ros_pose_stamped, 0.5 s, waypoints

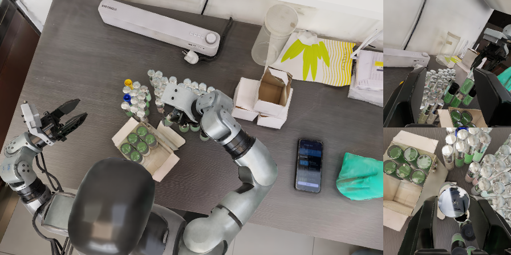R 288 -9 182, -1 59 -81, 98 -13 -11, 29. L 232 213 236, 75 -66 10, -64 -67 38, 47. Camera 81 -98 975, 22 5 -97, 23 -97 0
right_pose: {position: {x: 0.2879, y: -0.0090, z: 0.1818}, orientation: {x: -0.727, y: -0.612, z: -0.195, w: 0.241}}
right_gripper: {position: 0.0288}
left_pose: {position: {x: 0.2315, y: 0.2134, z: 0.2360}, orientation: {x: 0.662, y: -0.111, z: 0.629, w: 0.391}}
left_gripper: {position: 0.0474}

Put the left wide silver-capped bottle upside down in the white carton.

right_pose: {position: {x: 0.2960, y: -0.0195, z: 0.2432}, orientation: {x: -0.654, y: -0.484, z: -0.374, w: 0.446}}
right_gripper: {position: 0.0095}
left_pose: {position: {x: 0.2806, y: 0.1626, z: 0.2584}, orientation: {x: 0.559, y: -0.091, z: 0.606, w: 0.558}}
left_gripper: {position: 0.0471}
